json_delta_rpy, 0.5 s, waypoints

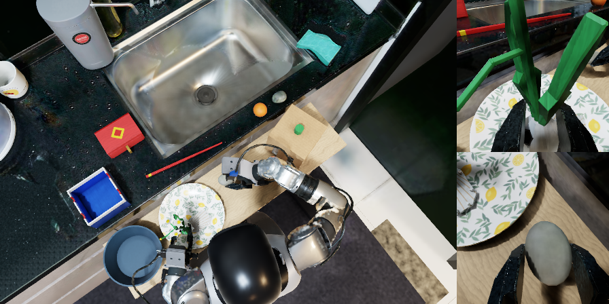R 263 -44 -53, 24 69 -68, 94 -33 -1, 41. L 163 120 -16, 90 -43 -13, -43 -90 -1, 25. Camera 4 45 1070, 29 -10 -95, -33 -95 0

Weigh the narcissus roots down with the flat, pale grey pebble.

{"right": {"position": {"x": -58.8, "y": 74.1, "z": 0.9}, "rotation": {"roll": 0.4, "pitch": 0.4, "yaw": 13.9}, "grip": 0.00}, "left": {"grip": 0.00}}
